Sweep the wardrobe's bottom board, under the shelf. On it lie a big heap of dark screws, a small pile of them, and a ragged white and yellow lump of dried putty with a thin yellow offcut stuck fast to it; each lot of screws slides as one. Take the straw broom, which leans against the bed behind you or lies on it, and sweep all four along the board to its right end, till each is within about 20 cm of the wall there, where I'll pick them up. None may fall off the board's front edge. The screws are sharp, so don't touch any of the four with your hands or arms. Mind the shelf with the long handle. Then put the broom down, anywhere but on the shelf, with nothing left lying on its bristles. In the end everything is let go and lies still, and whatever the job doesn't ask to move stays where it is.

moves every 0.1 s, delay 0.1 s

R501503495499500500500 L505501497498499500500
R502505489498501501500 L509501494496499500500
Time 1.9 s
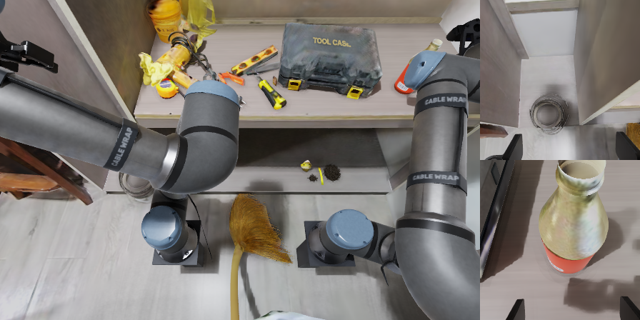C561 R642637391501588547600499500088 L390598363499588547600503497088

R504508484497501501500 L514502491495498501500
R505509480496501502500 L517502489494498501500
R505510479496501502500 L519502488493497501500
R505511478495501502500 L520503487493497501500
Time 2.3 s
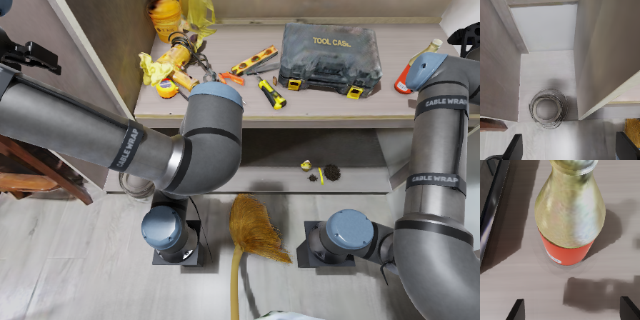C561 R643639387500589545600500499088 L393598361498590543600503498088

R505511478495501502500 L520503487492497501500
R505511477495502502500 L520503487492497501500
R504509482497501502500 L516502490494498501500
R503509482497501502500 L516502490494498501500
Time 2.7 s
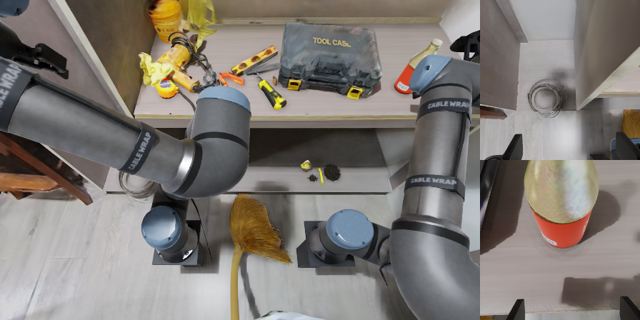C561 R644641382499591541600502498088 L398599358496593537600504500088

R503510482496501502500 L517503490494498500500
R503510481496501502500 L519503488493498500500
R503511479495501502500 L520504487493497500500
R503512478495502502500 L521504487492497500500
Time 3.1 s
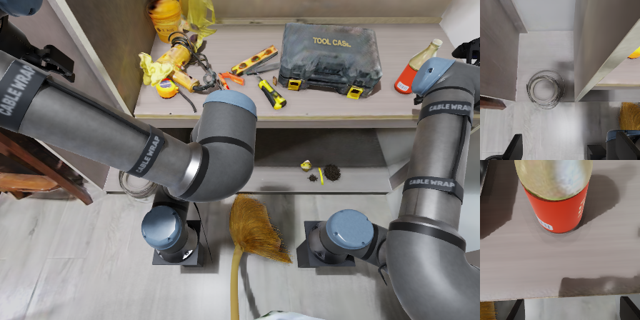C561 R645644378498592539600503497088 L402599355495595532600504502088

R503512478495502502500 L521504487492497500500
R503512478495502502500 L522503487492497500500
R503511479496501502500 L520503487492498501500
R503511480496501503500 L520503487492498501500
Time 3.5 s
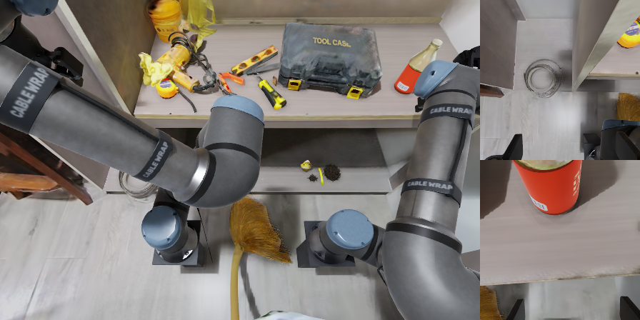C561 R646646373497594535600505495088 L407600352495596526600505504088

R503512480495501503500 L520504487492498501500
R503512479495501503500 L521504487492498500500
R502513479495501503500 L521505487492498500500
R502513479495501503500 L522505487492498500500
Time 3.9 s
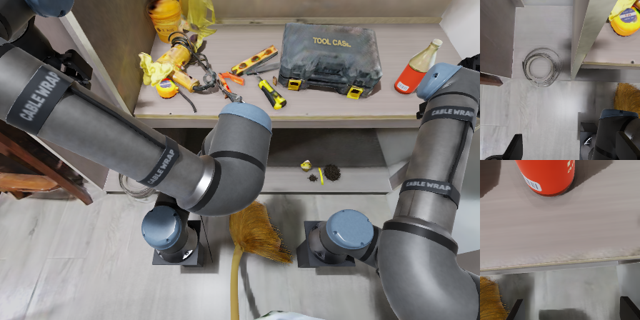C561 R647649368495595532600507495088 L411601350494598520600505505088

R502514479495502503500 L522505487492498500500
R502513479495502503500 L522505487492498500500
R502513479495502503500 L521505487493498500500
R501513479495501503500 L520505488493499500500
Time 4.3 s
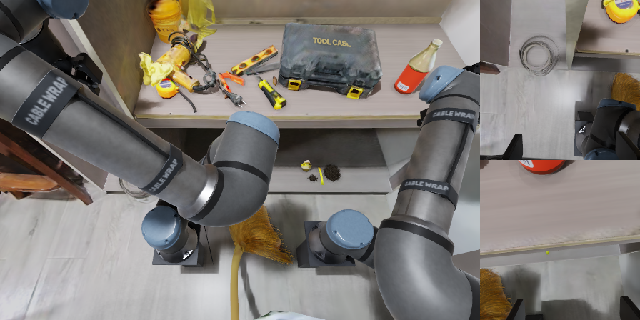C561 R647652363493596527599509493088 L417602346494599513600506507088

R501514479495501503500 L519506489493499501500
R501514479494501503500 L518506489493499501500
R501515479494501503500 L518507489493499501500
R501515479494502503500 L518507490493499501500
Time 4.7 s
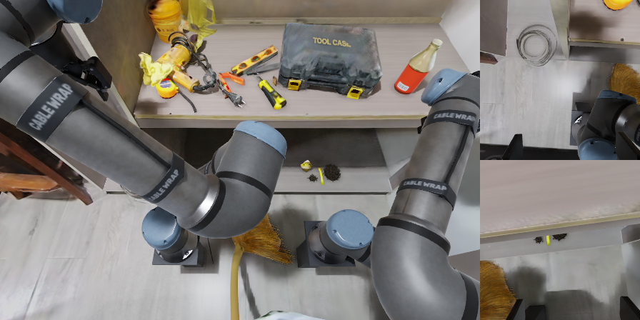C561 R648656358491597523599511491088 L421604344493600507600507507088

R501515479494502503500 L518507490493499501500
R501515479494502503500 L518507490493500501500
R501514481494501503500 L516507491494500500500
R500515481494501503500 L515507492494500500500
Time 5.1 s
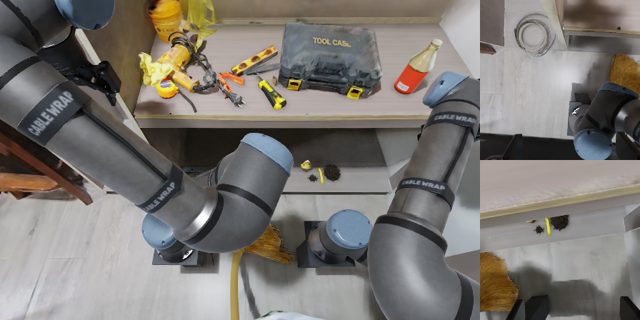C561 R648659354489598519599513490088 L425605341492600502599508507088

R500515482494501503500 L514508493494500500500
R500516481494502504500 L514508494495500501500
R500517481494502504500 L514509494495500501500
R500517481493502504500 L514509495495501501500
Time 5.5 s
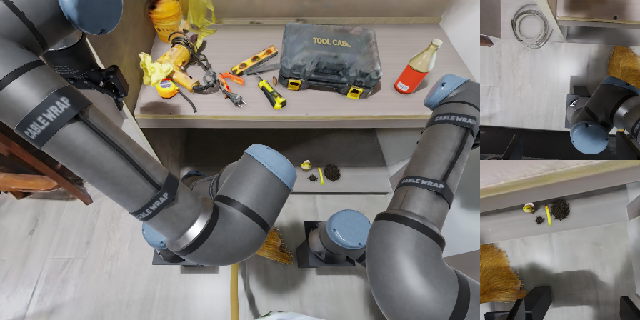C561 R648662349487598514598515488088 L428607340492600497599508507088

R500517480493502504500 L513509495495501501500
R500517480493502504500 L513509495495501501500
R500516482494502503500 L512509495495501501500
R499516482494502504500 L512510496496501501500
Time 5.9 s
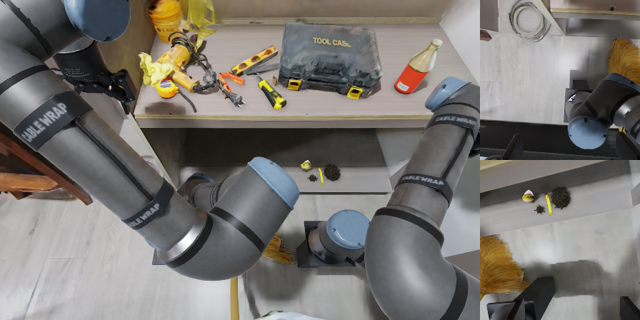C561 R648667344483598509597518485088 L432609339491599492599509506088

R499516482493502504500 L512511497496501501500
R499517482493502504500 L513511498496501501500
R498517481493502504500 L513512498496501501500
R498517481493502504500 L513512498496501502500
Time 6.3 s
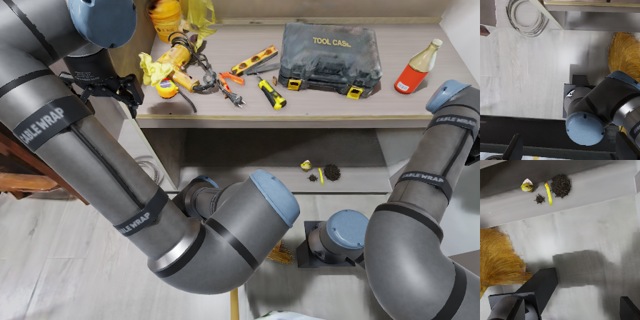C561 R648670340481598504596520482088 L435612338490599489599510505088

R498517481493502504500 L512512499496501502500
R498518481493502504500 L512512499496501502500
R499516483493502504500 L511511499497501501500
R498516483493502504500 L511512499497501501500
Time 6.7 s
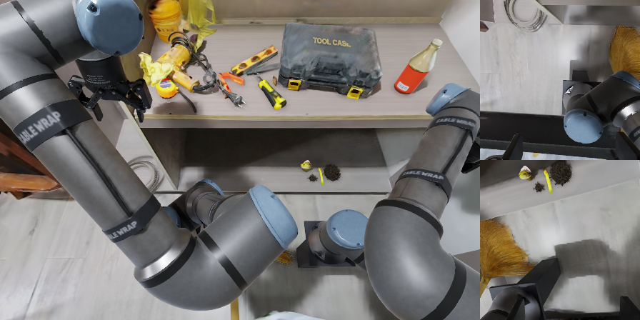C561 R647674336477597498595522480088 L438615337489598486599512503088

R498515483493502504500 L511514500497502501500
R498516482493502504500 L512515500497502502500
R497516482493502504500 L513516500497502502500
R497517481492502505500 L514516500497502502500
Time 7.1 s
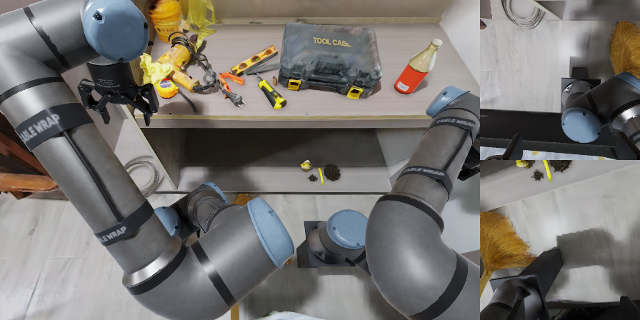C561 R647678332474596493594524477088 L440618337488598483599513502088

R497517481492502505500 L514516500497502502500
R497517481492502505500 L514516500497502502500
R497517481492502505500 L514517501497502502500
R496516482492502505500 L514518501497502502500
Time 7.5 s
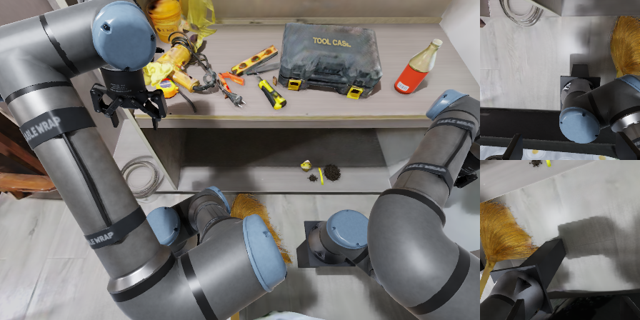C561 R646682327470595488593526474088 L444622337486597481599514500088

R496515482492502505500 L514519501497502502500
R496515482493502504500 L515520501498502502500
R496515482493502504500 L515520500498502502500
R496515482493502504500 L515520500498502502500
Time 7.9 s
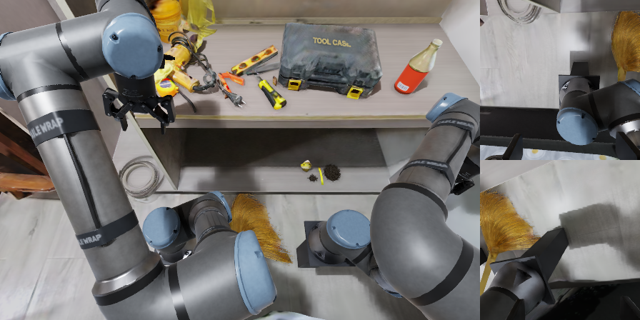C561 R645685324467593483592527471088 L447626338484597480599516498088

R496515482492502505500 L515520500498502502500
R497512485494502504500 L512516500498502502500
R496511486494502504500 L512516500498502502500
R496511486494502504500 L512517500498502502500
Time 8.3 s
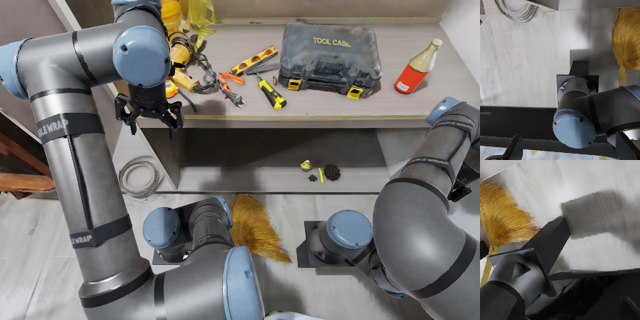C561 R644689319463590478590529468087 L451631338482596478598517496088

R496511485494502504500 L512518500498502502500
R495511485493502504500 L513520499499502502500
R495512484493502504500 L513520499499503502500
R495512484493502504500 L514521499499503503500
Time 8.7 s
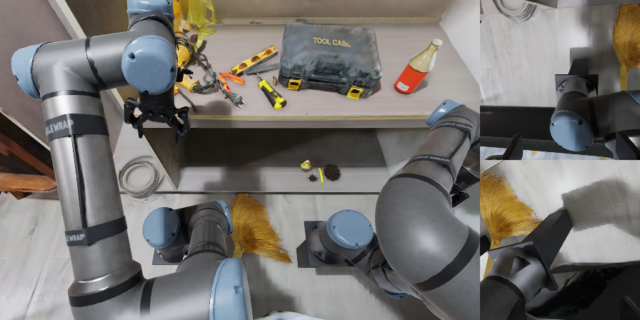C561 R643691316460588474589530465087 L453635338480595477598519494088

R495512484493502504500 L514520499499503503500
R495511485494502504500 L514520499499502503500
R495511485494502505500 L513520499499502502500
R495511485494502505500 L513521499499502502500
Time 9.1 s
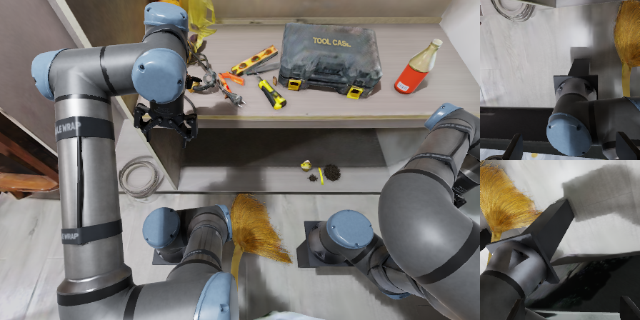C561 R642694313457585470587531462087 L456640337478595477597521492088

R495511484493502505500 L512521499499502502500
R494511484493501505500 L512521499499502502500
R494511484493501505500 L512522499500502502500
R494510484493502505500 L512522498500502503500
